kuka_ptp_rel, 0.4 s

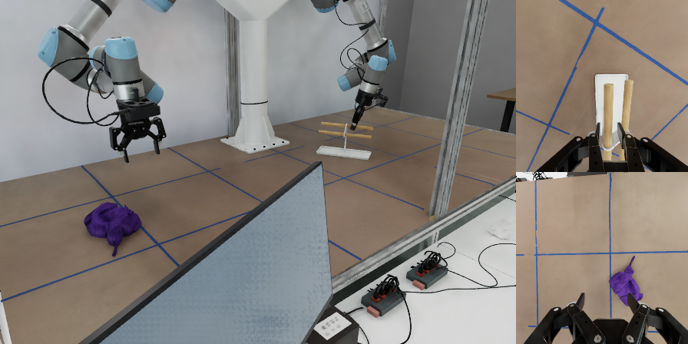R joints 89 -90 95 -91 138 5, 497 -778 229, 1 7 -100, -3 -100 -7, 88. L joints -44 -113 -102 -90 -134 -86, 418 259 131, -22 -13 -97, 49 -87 1, 36. Camera 1514 -1150 599, -73 57 -37, 61 79 0

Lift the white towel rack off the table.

L: PTP_REL {A1 0.16, A2 0.08, A3 0.29, A4 -0.49, A5 0.10, A6 -0.18}
L: GRIP(35.1)
